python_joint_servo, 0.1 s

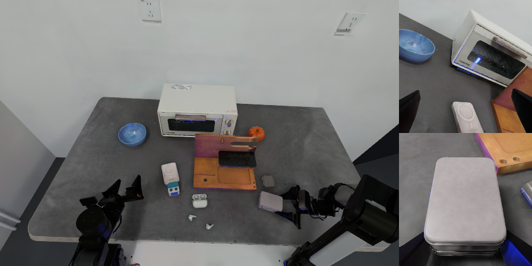R joints -36 102 41 -52 -51 -120, 221 -295 15, 23 78 -58, 96 -28 1, 59. L joints -1 2 12 -18 8 -30, 227 276 186, 98 -14 -16, -4 -87 50, 88. Camera -70 46 812, 64 -1 -77, 2 -100 3
right.servo_j([-0.624, 1.782, 0.723, -0.903, -0.882, -2.092])
right.gripper.move(0.059)
left.servo_j([-0.011, 0.037, 0.213, -0.321, 0.141, -0.516])
left.gripper.move(0.088)

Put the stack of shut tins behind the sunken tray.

right.servo_j([-0.624, 1.760, 0.732, -0.933, -0.882, -2.092])
right.gripper.move(0.018)
